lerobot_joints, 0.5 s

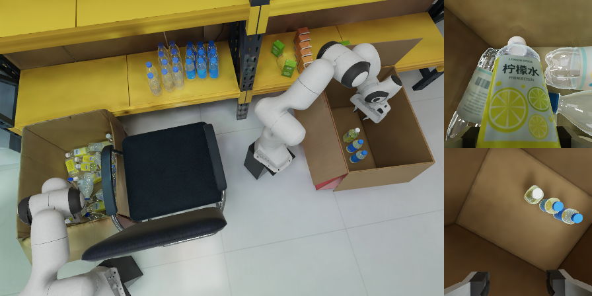R joints -87 41 -23 -109 16 135 17, -194 -1081 413, 0 21 -98, -100 0 0, 49. L joints -28 77 18 -104 -15 161 -31, 462 535 134, -21 31 -93, 91 -28 -30, 56. Camera -223 -28 1734, 26 -22 -94, -63 -77 0
{"right_j1.pos": -86.5, "right_j2.pos": 41.1, "right_j3.pos": -22.6, "right_j4.pos": -109.4, "right_j5.pos": 15.7, "right_j6.pos": 135.1, "right_j7.pos": 17.0, "right_grip.pos": 63, "left_j1.pos": -28.0, "left_j2.pos": 76.9, "left_j3.pos": 17.9, "left_j4.pos": -104.0, "left_j5.pos": -15.5, "left_j6.pos": 161.0, "left_j7.pos": -31.3, "left_grip.pos": 72}

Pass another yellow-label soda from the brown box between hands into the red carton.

{"right_j1.pos": -84.4, "right_j2.pos": 31.6, "right_j3.pos": -22.4, "right_j4.pos": -119.1, "right_j5.pos": 14.8, "right_j6.pos": 133.0, "right_j7.pos": 11.3, "right_grip.pos": 62, "left_j1.pos": -33.1, "left_j2.pos": 65.6, "left_j3.pos": 20.0, "left_j4.pos": -112.9, "left_j5.pos": -15.3, "left_j6.pos": 159.4, "left_j7.pos": -29.9, "left_grip.pos": 20}
